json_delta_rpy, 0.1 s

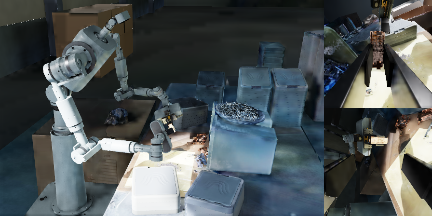R 416 -164 197, 2 95 -30, 47 -27 -84, 77. L 440 -39 173, 22 -95 -23, -92 -12 -37, 16. Camera 570 -1774 921, -10 93 -34, 99 10 0

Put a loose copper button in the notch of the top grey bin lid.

{"right": {"position": {"x": 2.1, "y": 14.9, "z": 0.5}, "rotation": {"roll": 4.1, "pitch": -0.7, "yaw": 2.0}}, "left": {"position": {"x": -6.2, "y": -5.1, "z": 6.1}, "rotation": {"roll": -3.9, "pitch": -3.0, "yaw": -2.4}, "grip": 0.02}}
